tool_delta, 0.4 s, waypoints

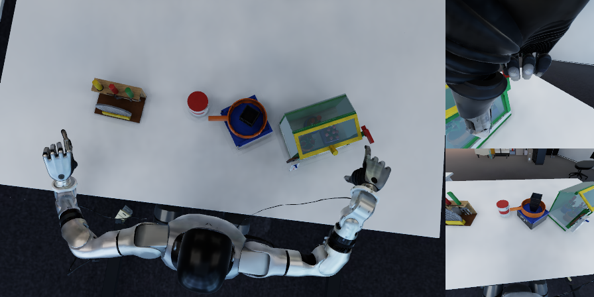R 368 1284 142, -11 97 21, -55 12 -83, 84, tips -22 -46 135, -23 -149 127, 0 -81 80, 14 -82 76, 29 -85 72. L -445 1323 224, -9 26 96, 10 -96 26, 53, tips -11 60 137, -13 125 133, -1 80 80, 14 84 74, 31 84 74. Camera 1461, 0 99 15, 100 0 0

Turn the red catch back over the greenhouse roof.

R508481516500500499504t500500500i500500500 L499499500500500500499t500500500i500500500r500500500
